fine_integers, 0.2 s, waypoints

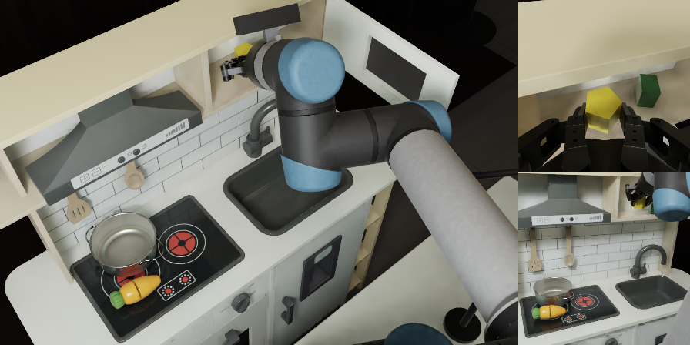R 499 -69 312, 78 -25 -58, -30 -95 0, 35. Camera -91 380 914, 50 -40 -77, -62 -78 0
49936,-6913,31190,26371,-4069,13667,3506

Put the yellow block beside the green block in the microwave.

51765,-7451,29665,26394,-4035,13674,42
